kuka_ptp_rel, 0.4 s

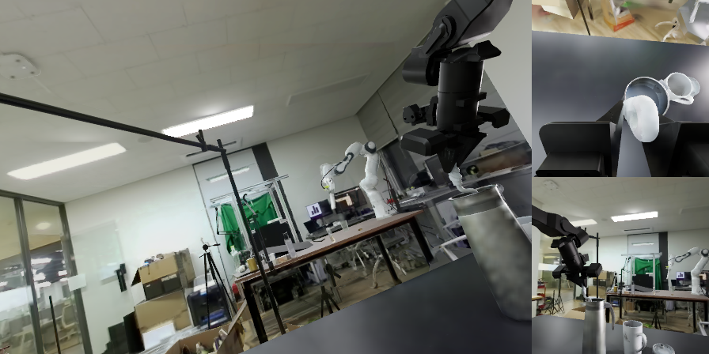R joints 3 112 110 -50 -3 -8, 514 34 292, 62 8 -78, 18 -98 4, 10. Camera 19 386 292, 98 -3 20, 4 -94 -34

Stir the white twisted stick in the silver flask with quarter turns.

PTP_REL {A1 2.91, A2 2.10, A3 2.69, A4 -0.65, A5 9.65, A6 15.29}
GRIP(0.0)
